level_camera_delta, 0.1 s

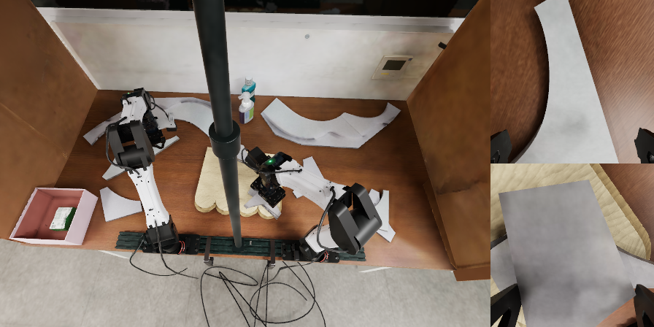R 77 827 319, 0 100 1, 69 1 -72, 72. L -388 864 600, 0 100 1, 41 0 -91, 84. Camera 916, 0 87 48, 100 1 0

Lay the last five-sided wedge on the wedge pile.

R500500500500500500460 L499502498499499501499
